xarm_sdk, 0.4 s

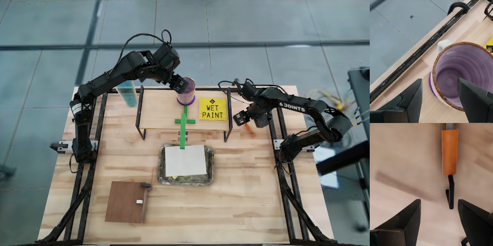R 190 -302 54, 14 7 -99, -46 89 0, 35. L 250 39 280, 41 -42 -81, -69 -72 3, 34. Camera -300 -7 1038, 42 1 -91, 0 -100 -1
right.set_servo_cartesian([190.3, -302.0, 53.7, 180.0, 9.1, -152.8])
right.set_gripper_position(372)
left.set_servo_cartesian([249.7, 38.8, 280.5, 177.7, -35.9, -42.4])
left.set_gripper_position(355)

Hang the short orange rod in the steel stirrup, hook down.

right.set_servo_cartesian([190.6, -302.1, 35.1, 179.7, 9.2, -152.5])
right.set_gripper_position(373)
left.set_servo_cartesian([249.6, 38.8, 280.5, 177.7, -35.9, -42.4])
left.set_gripper_position(369)
